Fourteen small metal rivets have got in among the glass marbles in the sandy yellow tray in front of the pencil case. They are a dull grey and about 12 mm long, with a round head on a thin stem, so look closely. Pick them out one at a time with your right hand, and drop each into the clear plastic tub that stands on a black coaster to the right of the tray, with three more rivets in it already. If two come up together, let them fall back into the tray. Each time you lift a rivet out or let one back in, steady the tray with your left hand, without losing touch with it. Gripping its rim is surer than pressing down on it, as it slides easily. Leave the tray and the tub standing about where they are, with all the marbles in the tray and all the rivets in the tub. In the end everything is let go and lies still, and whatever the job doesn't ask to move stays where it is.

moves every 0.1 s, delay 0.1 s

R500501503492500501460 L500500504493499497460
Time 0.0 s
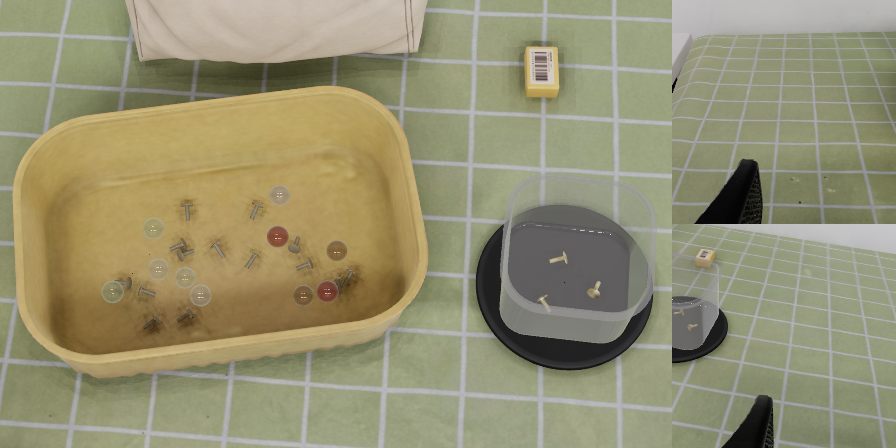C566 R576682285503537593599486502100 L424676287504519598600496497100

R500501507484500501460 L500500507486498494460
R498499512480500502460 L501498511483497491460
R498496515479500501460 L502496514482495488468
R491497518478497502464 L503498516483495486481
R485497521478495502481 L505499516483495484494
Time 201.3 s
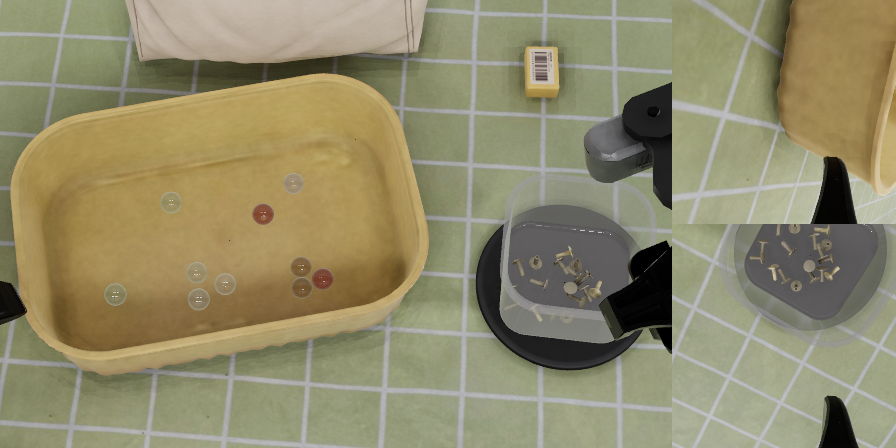C566 R551687314495599514592499539044 L451695316567560543550420533039

R527495482507499503500 L488480489495485504500
R523495485507499502500 L488483486495485504500
R519496488506499502500 L488487485496486504500
R512497494504500501500 L492492489497491503500
R505499500503500501500 L492495489498495503500
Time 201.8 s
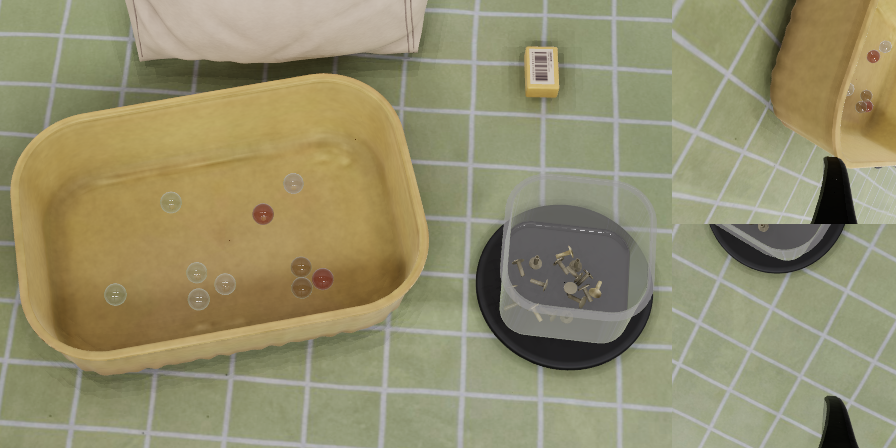C566 R560685306492598521592499539044 L447687313555565552547424546039

R501500503 L492497489499497502500
R500500504 L492498488499497502500
R499500504 L494498489
R499500504 L496498489
R499500504 L497497489
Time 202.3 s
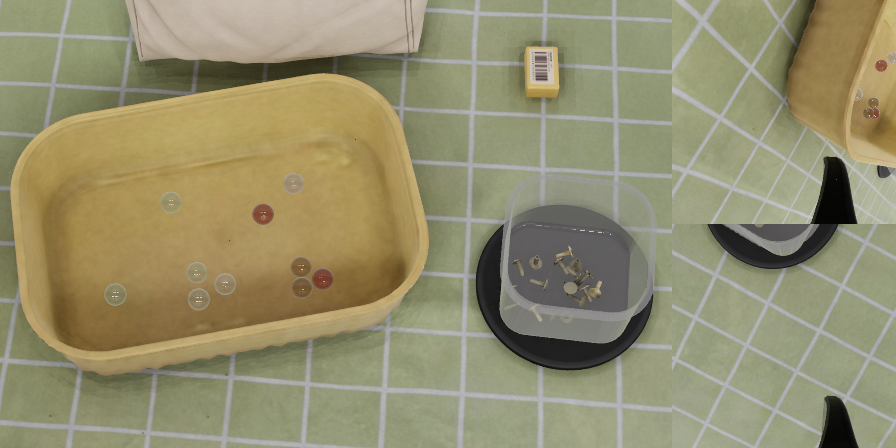C566 R562685305491597522592499539044 L443686310549568554546426550039

R500500502 L498498489499500500500
L498498489
L500499492
L501499494
L502499496
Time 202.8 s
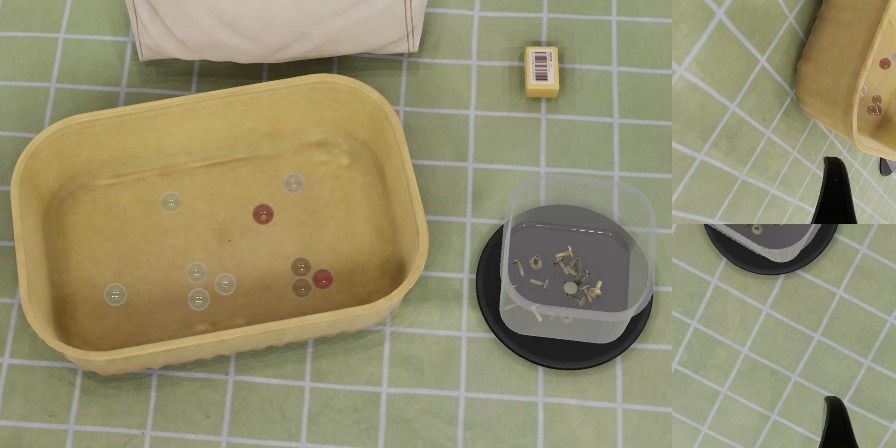C566 R562685306491597523592499539044 L441685307548568555546427551039

L502500496
L501500496
L502499496
L502500497
L501500498
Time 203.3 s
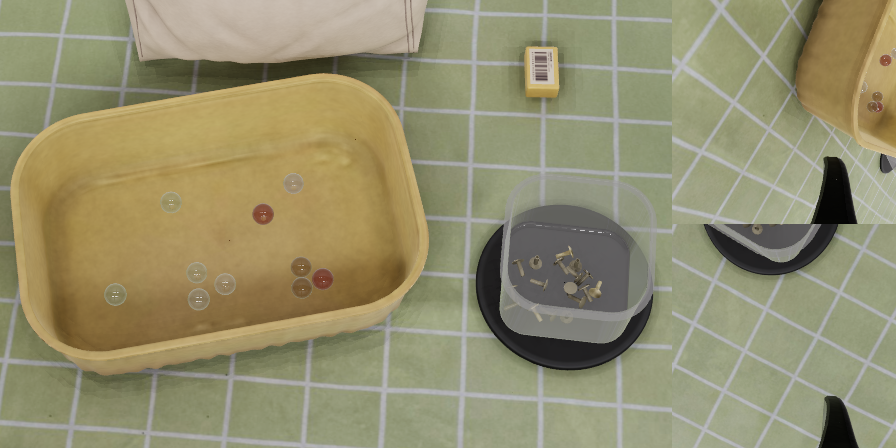C566 R562685306491597523592499539044 L442685306549568554546427551039

hold
hold
hold
hold
hold
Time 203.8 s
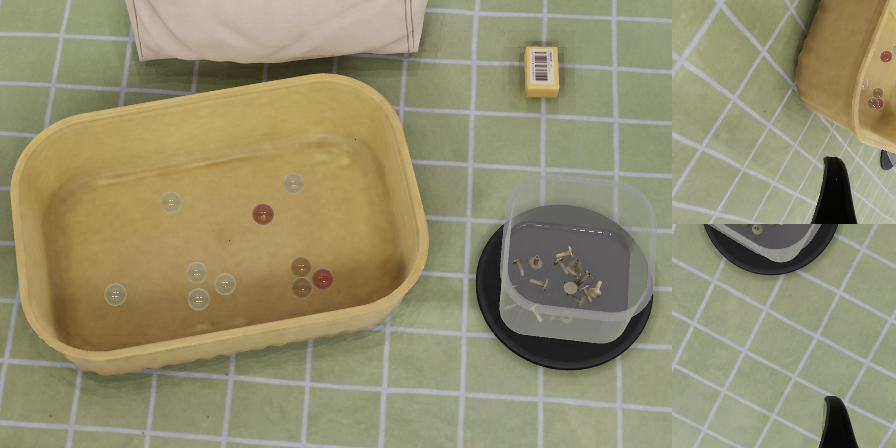C566 R562685306491597523592499539044 L442685306549568554546427550039

hold
hold
hold
hold
hold
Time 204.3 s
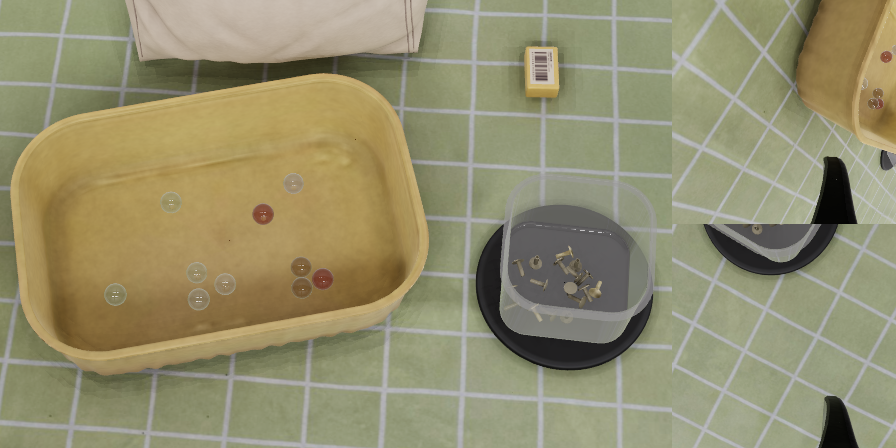C566 R562685306491597523592499539044 L442685306549568554546427551039

hold
hold
hold
hold
